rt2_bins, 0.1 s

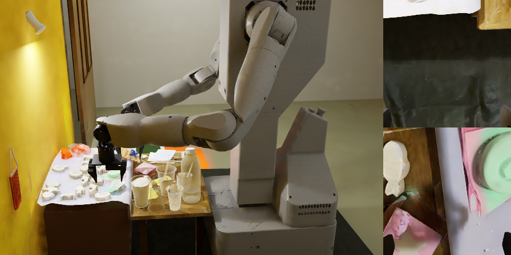R 529 -195 109, 2 12 -99, 99 -12 0, 88. L 594 209 202, -1 -17 -98, -100 5 0, 89. Base. Camera 450 1697 940, -10 -93 -34, -99 11 0

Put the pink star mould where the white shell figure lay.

0 121 121 129 131 127 112 0 128 128 128 128 128 128 1 128 128 128
